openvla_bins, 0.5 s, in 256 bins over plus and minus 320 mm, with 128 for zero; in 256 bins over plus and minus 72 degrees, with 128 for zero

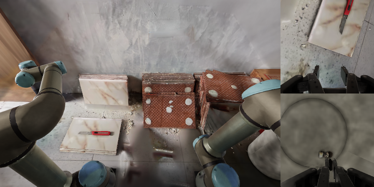R 791 311 807, -28 70 66, -90 6 -44, 10. L -597 101 890, 11 85 52, 25 48 -84, 49. Camera 930, -3 -67 -74

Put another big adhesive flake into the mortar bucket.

126 137 138 128 128 128 70 128 128 128 128 128 128 144
